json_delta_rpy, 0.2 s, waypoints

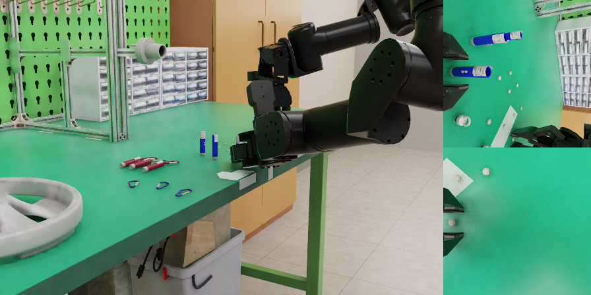R 453 -181 13, 1 0 -100, -63 -78 0, 25. L 416 54 15, 73 -59 -34, -63 -78 0, 31. Camera -173 1087 297, 51 -83 -22, -85 -53 0

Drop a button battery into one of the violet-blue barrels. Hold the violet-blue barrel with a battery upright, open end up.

{"right": {"position": {"x": -0.2, "y": 0.5, "z": 0.1}, "rotation": {"roll": -0.1, "pitch": 0.2, "yaw": 0.1}, "grip": 0.22}, "left": {"position": {"x": 3.8, "y": -2.4, "z": 0.8}, "rotation": {"roll": 0.2, "pitch": 0.3, "yaw": -0.1}, "grip": 0.27}}
